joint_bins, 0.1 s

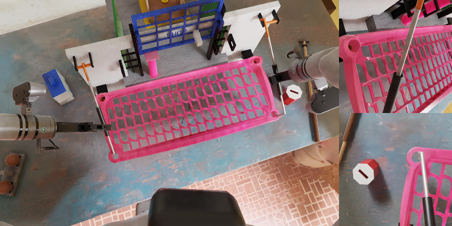R joints 60 58 -117 -77 -98 -86 8, 457 -280 273, 32 2 -95, -41 90 -12, 13. L joints -9 -70 71 98 75 96 162, 284 233 267, 19 -65 -74, -6 -76 65, 63. Camera 117 27 992, 29 1 -96, 3 -100 0

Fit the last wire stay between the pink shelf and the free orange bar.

130 129 127 128 128 127 129 0 127 133 130 124 139 125 124 255
